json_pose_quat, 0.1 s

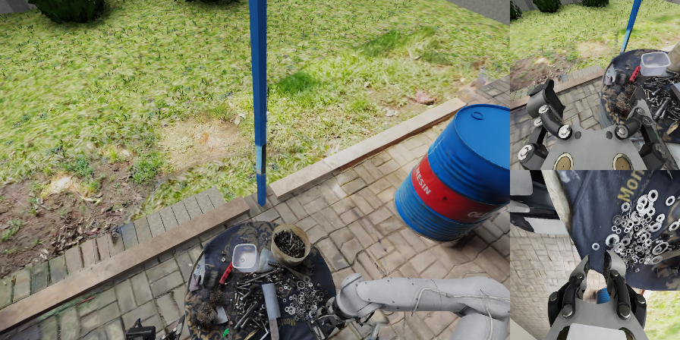R 265 -164 55, -3 26 -97, 100 10 0, 24. L 456 338 194, 92 -27 -28, -29 -96 0, 121. Camera 222 125 1115, 56 -23 -79, -38 -93 0
{"right": {"position": [0.265, -0.164, 0.055], "rotation": [0.098, -0.666, -0.734, -0.088], "gripper": 0.024}, "left": {"position": [0.456, 0.338, 0.194], "rotation": [0.087, 0.791, -0.115, 0.595], "gripper": 0.121}}

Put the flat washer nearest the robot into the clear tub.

{"right": {"position": [0.265, -0.162, 0.049], "rotation": [0.100, -0.656, -0.744, -0.076], "gripper": 0.023}}
